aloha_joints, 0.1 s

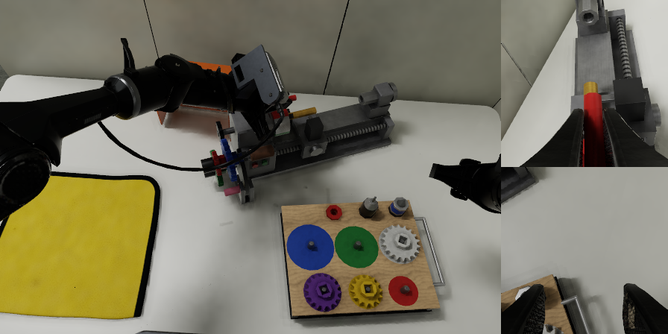R joints -12 66 -43 0 35 0, 297 -370 206, 56 -11 -82, -24 -97 -3, 43. L joints -31 126 -95 -72 30 101, 460 -84 180, 37 -77 -52, -93 -34 -15, 10. Camera 6 -54 708, 51 3 -86, 6 -100 0
[-0.550, 2.201, -1.661, -1.265, 0.517, 1.769, 0.10, -0.204, 1.153, -0.746, 0.007, 0.605, 0.003, 0.43]

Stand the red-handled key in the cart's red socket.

[-0.557, 2.182, -1.673, -1.215, 0.520, 1.707, 0.00, -0.204, 1.152, -0.747, 0.007, 0.605, 0.004, 0.44]
